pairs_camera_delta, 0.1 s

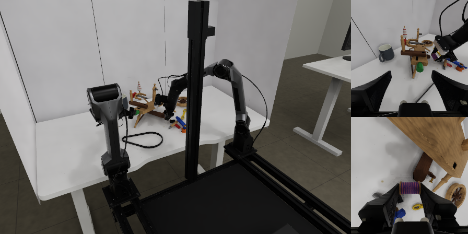R -46 -12 1342, -22 63 75, 6 -76 65, 45. L -250 -33 1186, 28 -8 96, 95 17 -26, 100. Camera 705, 0 -87 -50

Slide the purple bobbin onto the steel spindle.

R: position x=+24 y=-11 z=+7 rotation rx=-5.6 ry=-1.1 rz=-6.1 grip=-11 | L: position x=+0 y=+0 z=+0 rotation rx=-0.1 ry=+0.0 rz=+0.1
